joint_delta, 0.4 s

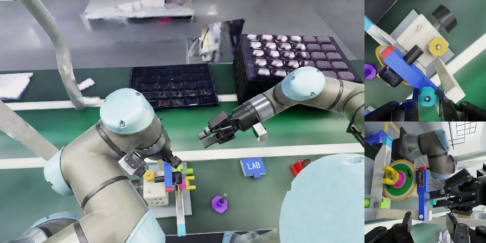R joints 69 -86 112 -56 -45 -61, 368 -55 247, -32 88 -34, -2 35 93, 54. L joints 36 -116 129 -117 -88 -9, 325 62 228, 17 -15 -97, 68 73 1, 27. Camera 86 26 770, 56 -3 -83, -5 -100 0

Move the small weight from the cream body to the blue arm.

R500500500500500500499 L500507515480500500473
